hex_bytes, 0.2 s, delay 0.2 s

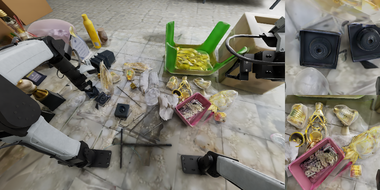R 331 236 211, 2 87 49, 100 1 -6, 98. L -337 426 316, 4 100 6, 75 1 -66, 97. Camera 541, -2 87 50, 100 2 0

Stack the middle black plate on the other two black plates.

8008008008008008000007EF7BD7EE8057FE83E000
